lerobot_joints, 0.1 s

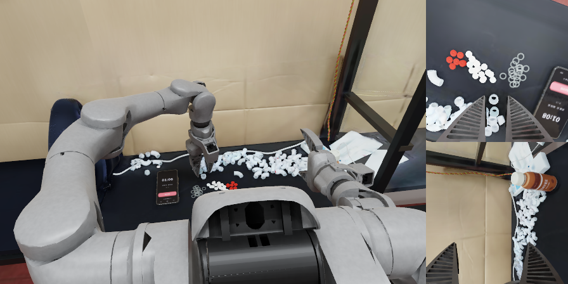R joints -128 18 9 -168 95 -19 -56, 430 -248 263, 93 0 -38, -38 1 -93, 119. L joints -2 15 105 -59 8 -24 -71, 589 45 54, 9 3 -100, -34 94 0, 35. Camera -186 49 856, 76 -5 -65, -8 -100 -3
{"right_j1.pos": -127.6, "right_j2.pos": 17.9, "right_j3.pos": 8.8, "right_j4.pos": -167.7, "right_j5.pos": 95.1, "right_j6.pos": -19.1, "right_j7.pos": -56.1, "right_grip.pos": 99, "left_j1.pos": -2.2, "left_j2.pos": 15.3, "left_j3.pos": 104.8, "left_j4.pos": -58.9, "left_j5.pos": 7.8, "left_j6.pos": -24.0, "left_j7.pos": -70.5, "left_grip.pos": 29}

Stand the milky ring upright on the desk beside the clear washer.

{"right_j1.pos": -127.6, "right_j2.pos": 17.9, "right_j3.pos": 8.8, "right_j4.pos": -167.7, "right_j5.pos": 95.1, "right_j6.pos": -19.1, "right_j7.pos": -56.1, "right_grip.pos": 99, "left_j1.pos": -2.0, "left_j2.pos": 15.1, "left_j3.pos": 104.9, "left_j4.pos": -58.4, "left_j5.pos": 7.8, "left_j6.pos": -24.2, "left_j7.pos": -70.2, "left_grip.pos": 29}
